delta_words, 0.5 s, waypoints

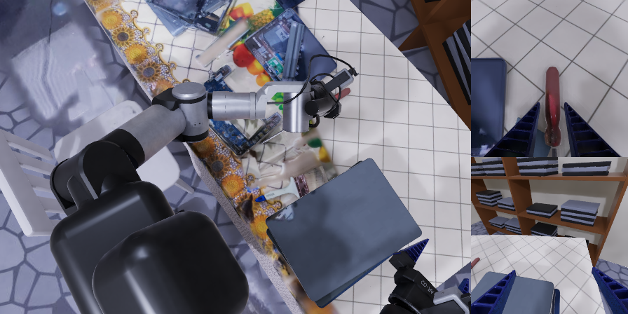R 427 705 -65, 71 26 65, 67 1 -74, 103. L 308 977 403, 60 70 39, 55 -1 -83, 36. Camera 1012, 0 98 21, 100 0 0

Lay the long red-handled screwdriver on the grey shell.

R right 0 L right 1 down 11 near 2 tipaway 0 open 1
